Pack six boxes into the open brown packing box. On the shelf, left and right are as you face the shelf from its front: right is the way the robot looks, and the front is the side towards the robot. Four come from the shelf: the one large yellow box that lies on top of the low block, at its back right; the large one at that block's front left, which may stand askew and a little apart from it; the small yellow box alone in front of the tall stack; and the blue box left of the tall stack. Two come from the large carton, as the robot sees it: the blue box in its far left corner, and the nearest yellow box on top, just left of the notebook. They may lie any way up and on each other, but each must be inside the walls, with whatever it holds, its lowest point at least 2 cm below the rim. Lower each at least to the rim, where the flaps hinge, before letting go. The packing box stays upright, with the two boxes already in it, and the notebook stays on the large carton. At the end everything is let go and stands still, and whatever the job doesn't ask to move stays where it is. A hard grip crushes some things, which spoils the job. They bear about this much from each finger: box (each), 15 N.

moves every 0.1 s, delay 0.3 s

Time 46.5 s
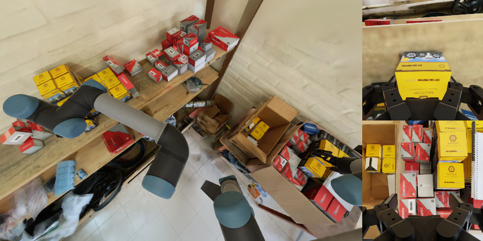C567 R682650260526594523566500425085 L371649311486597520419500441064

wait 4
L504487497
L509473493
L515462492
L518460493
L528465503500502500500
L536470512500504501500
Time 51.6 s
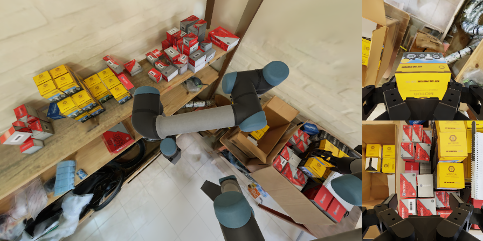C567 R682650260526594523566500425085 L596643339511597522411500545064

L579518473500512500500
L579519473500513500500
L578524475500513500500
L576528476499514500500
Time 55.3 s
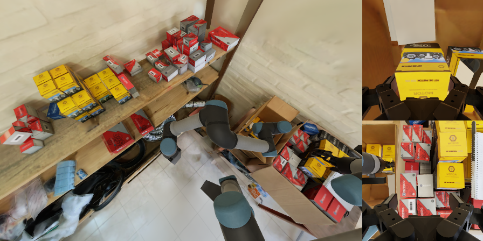C567 R682650260526594523566500425085 L677735323517597516432500573076

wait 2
L500484500
L500468500
L499448499
L499441498
L496429496
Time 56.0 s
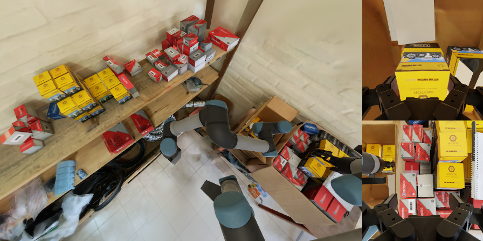C567 R682650260526594523566500425085 L677731323517597516432500573076

L495424493
L491419490
L489419487
L480421488
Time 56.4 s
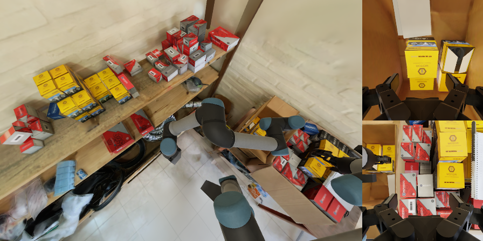C567 R682650260526594523566500425085 L676709323517597516432499573076

L474424490
L460431497501498499494
L452437501501497499494
L440448509501494499494
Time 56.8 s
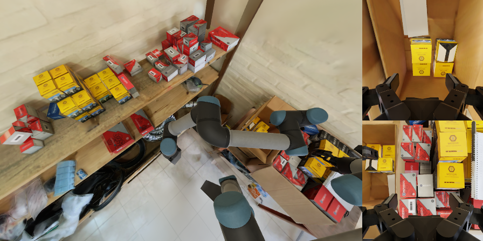C567 R682650260526594523566500425085 L671685319517597516432499573076

L436456513501493499500
L431465518502490499500
L431469520502490500500
L439477519502491500500
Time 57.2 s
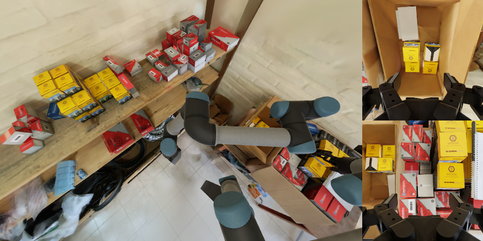C567 R682650260526594523566500425085 L653664321516597518429499570070

L448482517501493500500
L470490509501496499500
L486495504
hold
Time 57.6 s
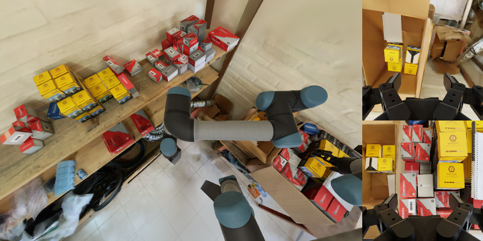C567 R682650260526594523566500425085 L628653328514597522421498561070

hold
L483495506500497500500
L466492512500495500500
L443486520501492500500
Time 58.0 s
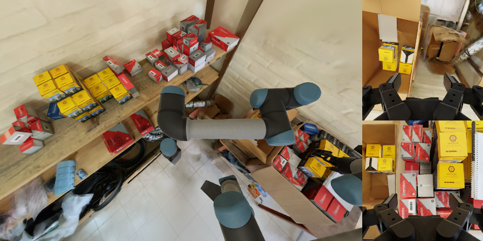C567 R682650260526594523566500425085 L624652329514596523420498560070

L433484523502492500500
L425482526502491500500
L424482527502491500500
L424482527501490500500
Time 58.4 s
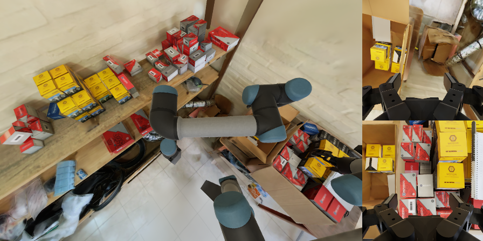C567 R682650260526594523566500425085 L611649334513596524416498554070

L424482527502490500500
L424483525501490500500
L423484524502491500500
L422484522501490500500
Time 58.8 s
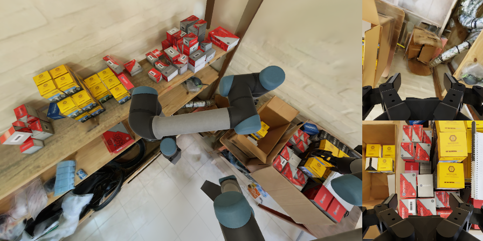C567 R682650260526594523566500425085 L584642344510596527410496544070

L422484520502490500500
L421485517502490500500
L421486514502490500500
L420487511502490500500
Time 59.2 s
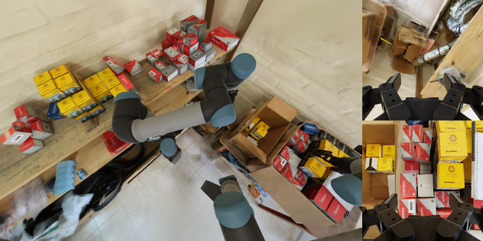C567 R682650260526594523566500425085 L556636352506595530406496533070

L420487509501490500500
L419488506502491500500
L419488504501491500500
L419489500502491500500
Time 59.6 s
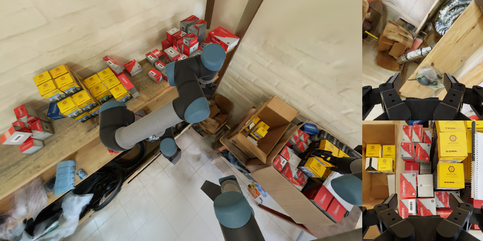C567 R682650260526594523566500425085 L524631357502594533402495519070

L419489498501490500500
L420490494502490500500
L419491491502490500500
L420491486502491499500
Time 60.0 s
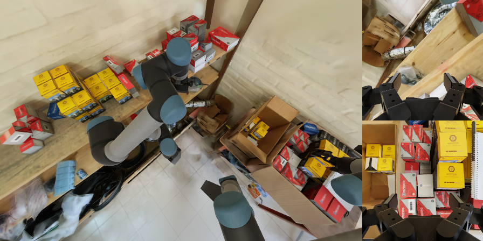C567 R682650260526594523566500425085 L498627358498594535401495509070

L420492483502491499500
L423492478501491500500
L423493475501490500500
L426493469501490500500
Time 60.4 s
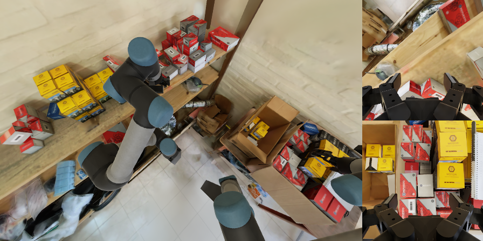C567 R682650260526594523566500425085 L466623354494593536400496495070

L426494467502490500500
L429494462502490500500
L430495460502490500500
L434495455502490500500
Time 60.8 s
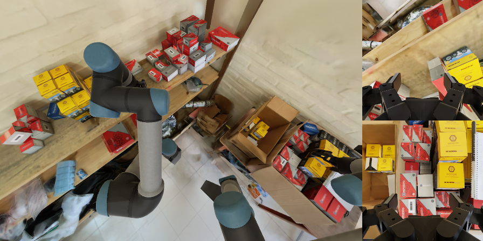C567 R682650260526594523566500425085 L442621345490592537401496484070

L435495452502490500500
L438495448501490500500
L438496446501491500500
L440497444501491500500
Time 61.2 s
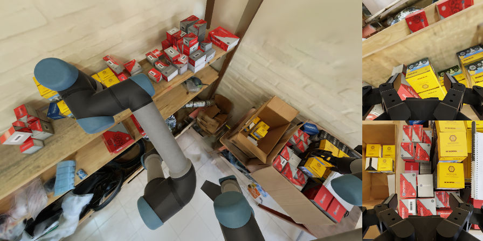C567 R682650260526594523566500425085 L417619329485591538404496472070

L441497443502491500500
L440497444502490500500
L439498445502490500500
L434502456502489500500
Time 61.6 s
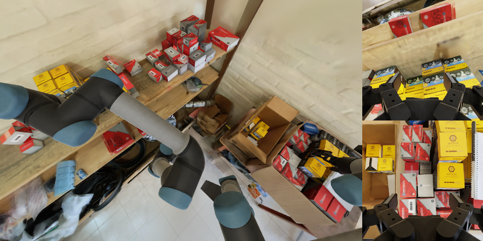C567 R682650260526594523566500425085 L393618307481591537409497459070

L430505465502489500500
L428511492502489500500
L428516511502489500500
L435520534502490500500
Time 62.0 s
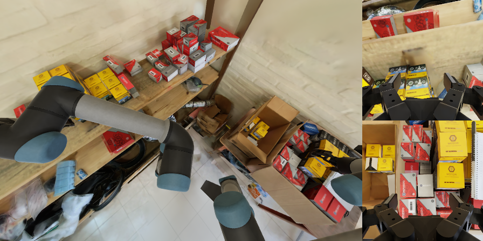C567 R682650260526594523566500425085 L370618290476590536415498447070

L442521541501491500500
L451519544501494500500
L455519540500497500500
L460517534
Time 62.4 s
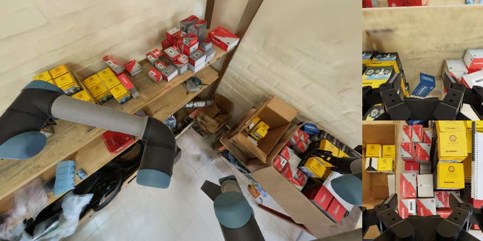C567 R682650260526594523566500425085 L347624298471589535422499437070

L463516531
L477509519
L490504509
L499501502
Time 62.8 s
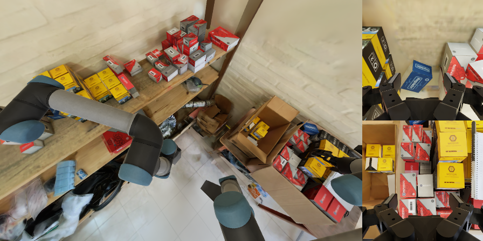C567 R682650260526594523566500425085 L332630310470589534424499435070

L499500502
hold
hold
hold
hold
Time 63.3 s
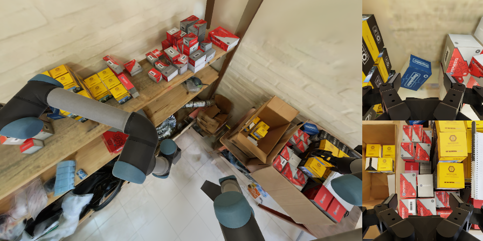C567 R682650260526594523566500425085 L330631312470589534424499435070

L495507509498507498500
L491513518495513497500
L488517526493519496500
L489517526492519496500
L489517526492520496500
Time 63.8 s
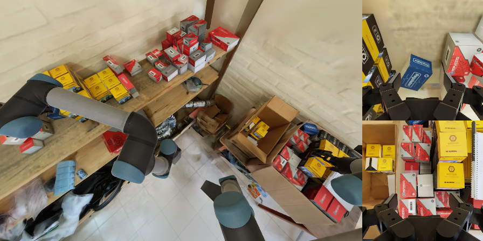C567 R682650260526594523566500425085 L328633315474590534420499440070

L489517526492519496500
L489517526492519496500
L489517525492519496500
L492516517494514497500
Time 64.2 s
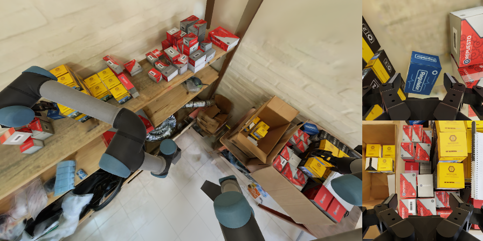C567 R682650260526594523566500425085 L324639325486595529408499461070

L495515511497509498500
L499515504
L500516502
L500517500
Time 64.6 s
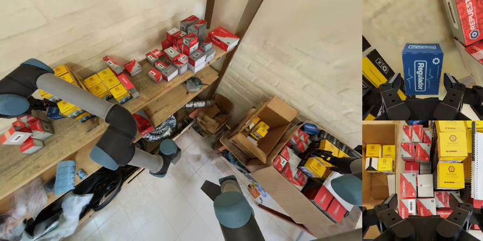C567 R682650260526594523566500425085 L321644331494597524402500478070

L501515500
L501509500
L501502499
L501498499
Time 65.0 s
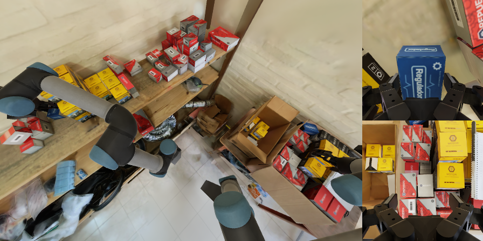C567 R682650260526594523566500425085 L321651332496597524402501480070

L501498499
hold
L501498499
hold
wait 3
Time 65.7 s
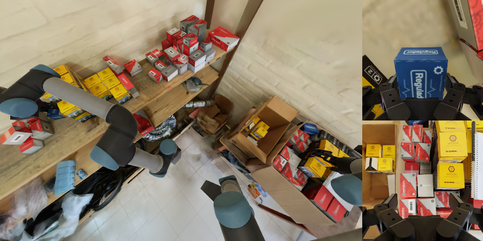C567 R682650260526594523566500425085 L321652332496597524402500480070

hold
L500500500500500500491
L500500500500500500491
L500500500500500500491
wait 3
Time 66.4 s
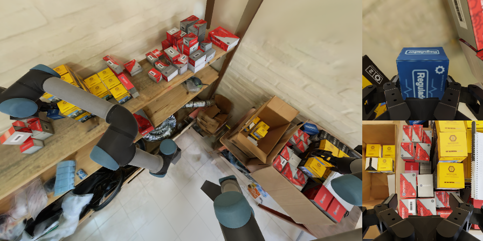C567 R682650260526594523566500425085 L321652332495597524402500480061

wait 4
L504495494500495500500
L509490489500490500500
L512486485500486500500
L511485485500486501500
L510485484500486501500
L509484484500486501500
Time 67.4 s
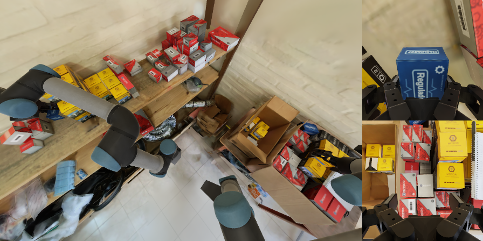C567 R682650260526594523566500425085 L323650329494597523404501473061

L508480480500485500500
L508476477500484500500
L511472471500483500500
L514469468500482500500
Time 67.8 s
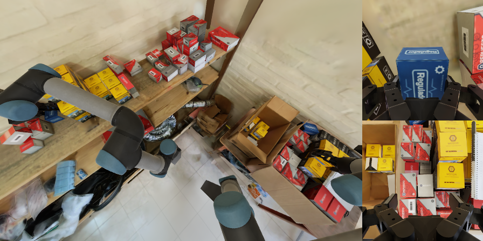C567 R682650260526594523566500425085 L327643323489597522411500455061

L524469462500489500500
L532471460500495501500
L544473455500504501500
L550474452500507501500
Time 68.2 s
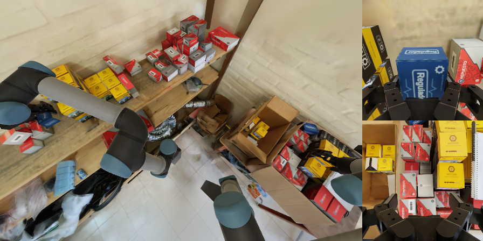C567 R682650260526594523566500425085 L332634312486597519422501437061

L560475455500510500500
L565476460500510500500
L571480480500511500500
L573484496500511500500
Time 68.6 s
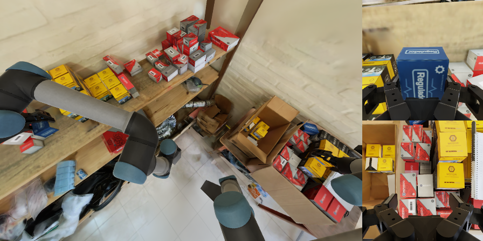C567 R682650260526594523566500425085 L350624295486597520418500443061

L571492523500511500500
L567496538500510500500
L562500553500510501500
L560501557500510500500
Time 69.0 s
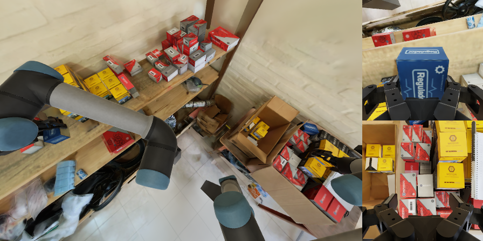C567 R682650260526594523566500425085 L376618292489597521411500455061

L558503559500510500500
L558503559500509500500
L560503557500509501500
L561503555500509500500
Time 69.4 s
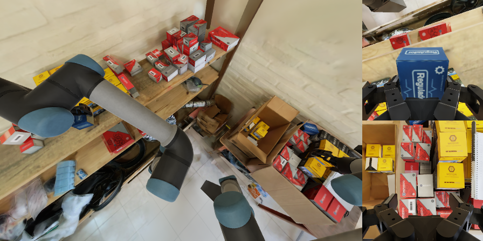C567 R682650260526594523566500425085 L395618309492597522406500465061

L563504551500510500500
L564505548500510500500
L558504539500509500500
L550504532500507500500
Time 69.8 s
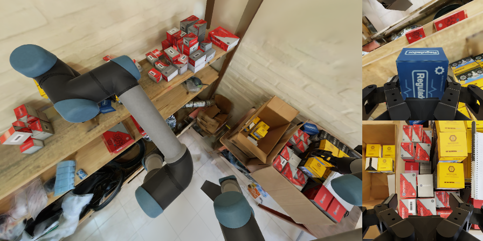C567 R682650260526594523566500425085 L417620329494597523403500476061

L527502517500503500500
L512501508
hold
hold
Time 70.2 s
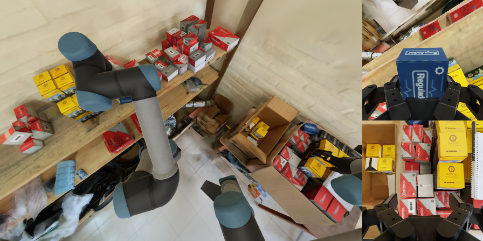C567 R682650260526594523566500425085 L437621342497597524401500486061

hold
L517501509500503500500
L534503517500505500500
L558505525500508500500
L568506526500508500500
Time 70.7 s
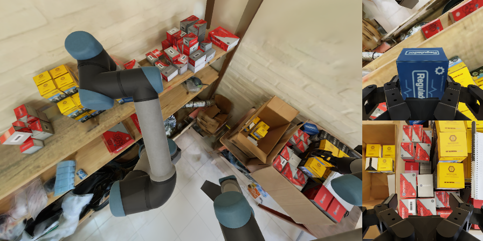C567 R682650260526594523566500425085 L439621344497597524401500486061

L578507524500509500500
L580508522500509500500
L582509516500510500500
L582509513500510500500
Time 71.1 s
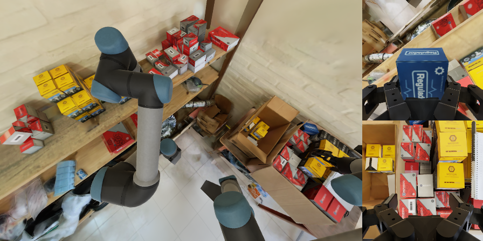C567 R682650260526594523566500425085 L462623353499597524400500497061

L583510508500510500500
L583510506500509500500
L584511503500509500500
L585512501500509501500
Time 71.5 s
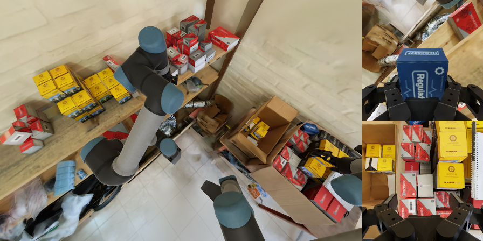C567 R682650260526594523566500425085 L488626357502597524400500507061

L585513497500509501500
L585513495500509501500
L584513492500509500500
L584513490500510500500
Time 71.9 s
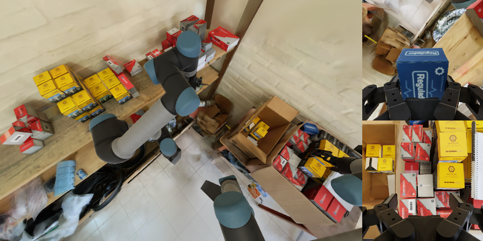C567 R682650260526594523566500425085 L521630358505597524402500520061

L583514487500510500500
L583514485500510500500
L582514482500509500500
L582513480500509500500
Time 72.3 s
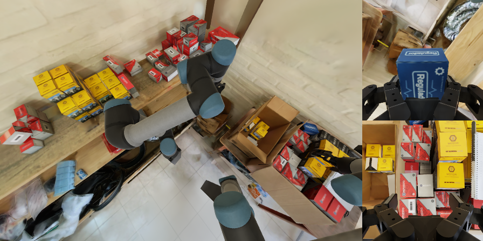C567 R682650260526594523566500425085 L547634355507597523405500530061

L582514478500509500500
L582514477500510500500
L582515476500510500500
L581515476500510500500
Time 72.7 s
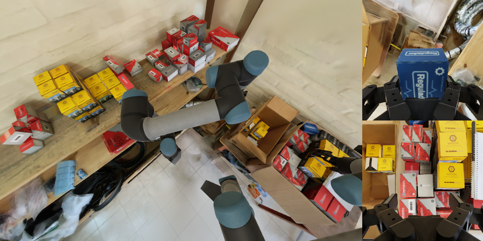C567 R682650260526594523566500425085 L580640347510597522409500542061

L581515475500509500500
L581515475500509500500
L581516476500509500500
L581518477500510500500
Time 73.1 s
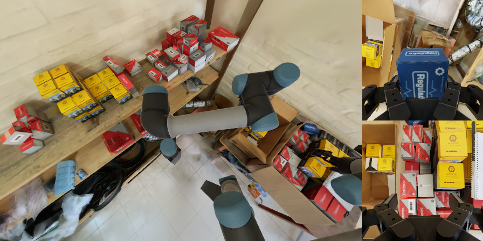C567 R682650260526594523566500425085 L605644340512597521414499552061

L581521479500511500500
L581524479500511500500
L579530483500511500500
L577535486500510500500
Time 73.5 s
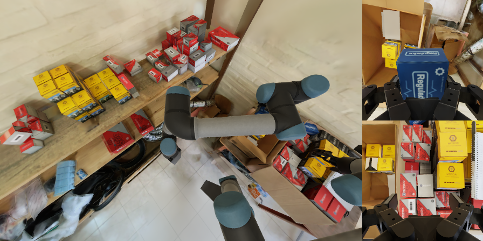C567 R682650260526594523566500425085 L637651331515597519422499563061

L572544494499508500500
L569550498499505500500
L559559507
L552564513
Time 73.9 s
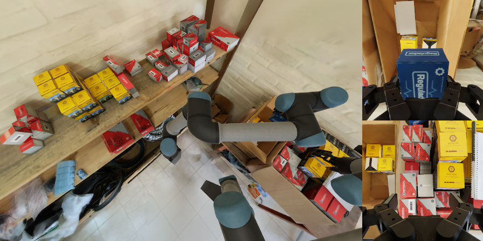C567 R682650260526594523566500425085 L661661326517597517430499571061

L541572521
L536574524
L528577525
L525578523
